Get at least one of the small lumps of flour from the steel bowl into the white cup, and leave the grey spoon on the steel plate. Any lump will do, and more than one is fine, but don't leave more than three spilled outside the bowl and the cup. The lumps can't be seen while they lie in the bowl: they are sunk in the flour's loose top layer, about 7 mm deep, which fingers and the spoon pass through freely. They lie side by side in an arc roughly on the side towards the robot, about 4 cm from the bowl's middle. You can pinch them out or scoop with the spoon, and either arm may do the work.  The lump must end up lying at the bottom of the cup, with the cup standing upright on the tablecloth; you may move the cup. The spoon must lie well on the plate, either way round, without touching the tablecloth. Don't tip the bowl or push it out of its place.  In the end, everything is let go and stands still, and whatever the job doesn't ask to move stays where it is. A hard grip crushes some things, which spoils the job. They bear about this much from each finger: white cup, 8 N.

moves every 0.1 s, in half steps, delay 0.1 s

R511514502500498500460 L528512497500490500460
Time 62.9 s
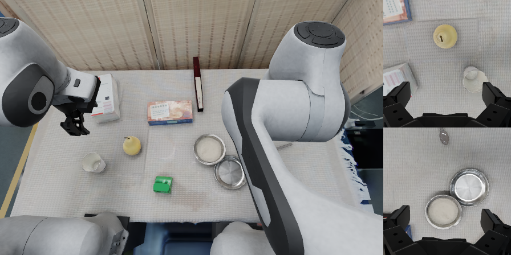C567 R542641310502600501496501400085e534559191 L417644318499600500493500400085e410558200

R525526504500496500460 L554526495500480500460
R536538505500494500460 L577538492500472500460
R548554507500492500460 L593550490500466500460
R555564506500490500462 L597556489499460498460
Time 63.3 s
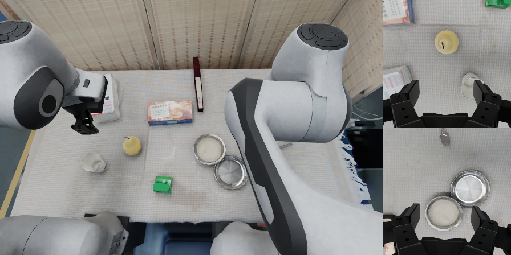C567 R544642311501600502497502400058e535558192 L423646317499600501502501400060e411558200

R549560506497490500473 L581550492499464498460
R552562506497488500482 L578550491499460498468
R553564508499486498492 L581550492499456498477
R545554506499488498500 L565542494499464498486
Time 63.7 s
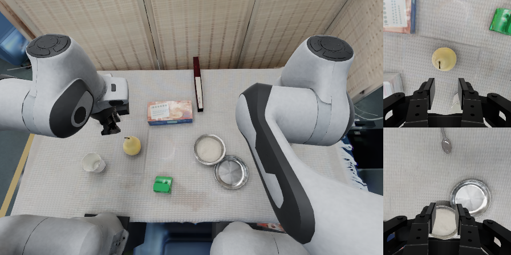C567 R552650312501600501502501400025e535556196 L437652316499600501523501403020e414557202

R549558506499488498500 L571546492499460498495
R552562506499486498500 L577548492499456498500
R544552505500488500500 L560540493499464498500
R548558504500488500500 L566544491497462500500
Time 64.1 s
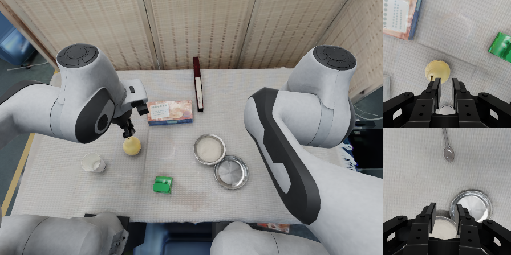C567 R557656313501600501506501400025e536555200 L446656315499600501538502408015e416556205

R552564506500486500500 L571546492498456497500
R559572506499482498500 L582550493498448497500
R564580505497482500500 L590552493498446497500
R565584506497482500500 L592552493496444498500
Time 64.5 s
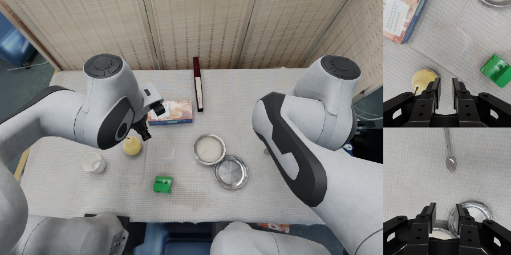C567 R565664314500600502514502401025e539553208 L457662314499600501559502420015e419555209

R565586506497482500500 L594550495496444498500
R562588506497482500500 L596550498496442498500
R559588506496482498500 L594550499498442497500
R556588505496482498500 L597552499496442495500
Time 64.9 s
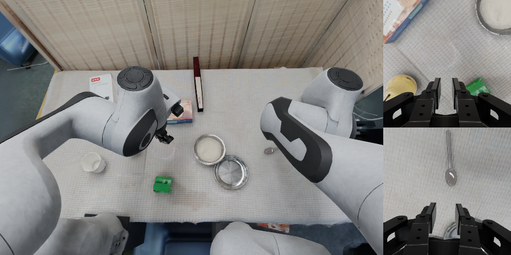C567 R573675315499600501521501402025e541551218 L470668312498600502579503439015e422553216

R553588508496484498500 L598554497495442496500
R540566507498488497500 L572542499495458496500
R539566508497490500500 L573544500495460496500
R536568511500490500500 L574548502495458496500
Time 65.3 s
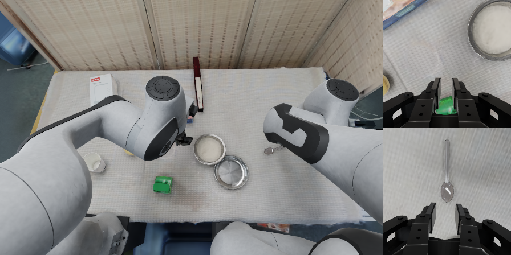C567 R579685315500600500527500404025e544550229 L481674311499600501591501459015e426552224

R530558510500492500500 L560542503496464498500
R530564510 L567550500496464498500
R528566511 L573556500496462498500
R526562511 L568554501496466498500
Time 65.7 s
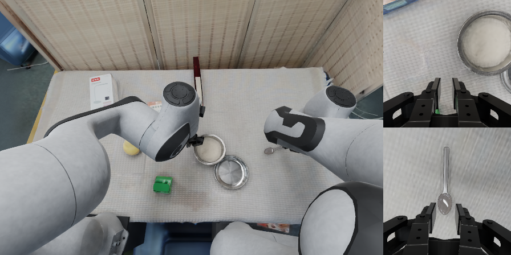C567 R583692315500600501529501404025e546551238 L490680311499600502597502476015e428552234

R519548508 L576562498495466496500
R513532508 L578568497494466495500
R508518507 L579572496494466495500
R504510509 L568560494491474492500
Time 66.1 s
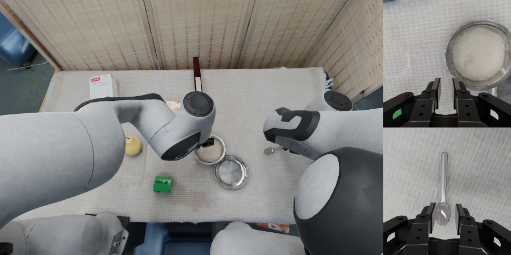C567 R585697316500600500530500405025e546552244 L497686310497600504599503490015e428552247

R503508508 L561556492490484493500
R502508506 L551550494491490494500
R501508504 L545546496493494498500
R501508502 L540542497
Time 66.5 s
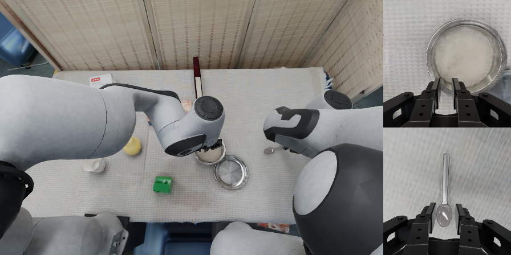C567 R585697316500600500530500405025e547552245 L505693310499600502600501498015e427556262

R501506502 L535538496
L529532498
L526530498
L523528500
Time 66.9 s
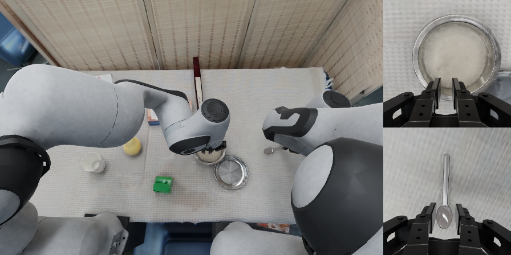C567 R585699317500600500530500405025e547553247 L509697309499600500600501499015e429559269

L522526499
L522526499
L517522500
L514518499
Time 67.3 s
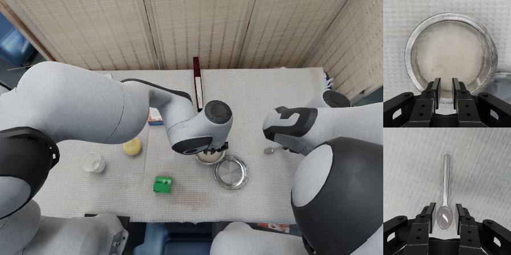C567 R585699317500600500530500405025e547553247 L511699309499600500600501499015e430560272

L510516500
L508514501
L507512502
L507512502
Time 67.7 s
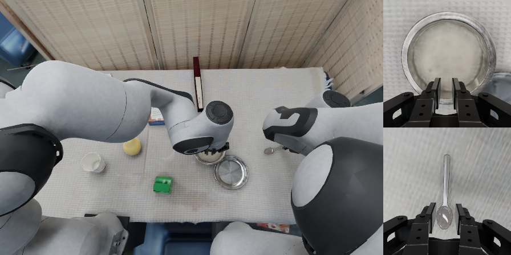C567 R585699317500600500530500405025e547553247 L511699309500600500600500499015e430561273

L507510500
L504508499
L504504499
L500502500
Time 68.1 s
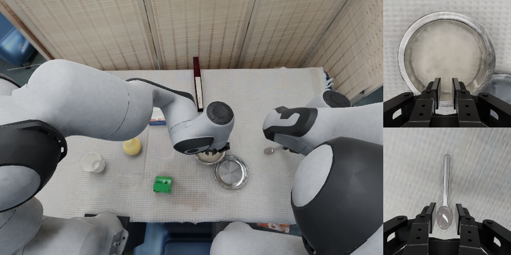C567 R585699317500600500530500405025e547553247 L512701309500600499600500499015e431562274

L500498500
hold
hold
hold
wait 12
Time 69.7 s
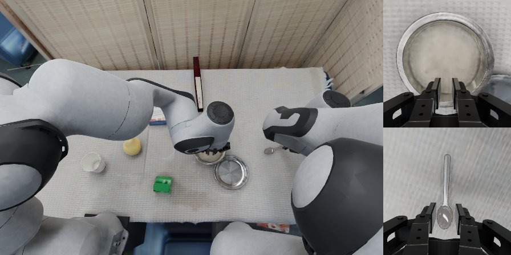C567 R585698317500600500530500405025e547553247 L512701309500600500600500499015e431562275

hold
L496502498
L496514501
L496526501
L497526502
L501534504
L504536505
L505538504
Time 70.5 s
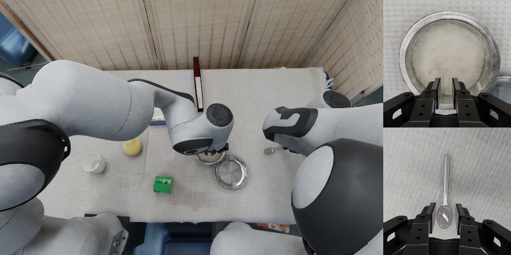C567 R585698317500600500530500405025e547553247 L511702309499600500600501499015e431563275

L507538502
L508538504
L510536503
L511534504
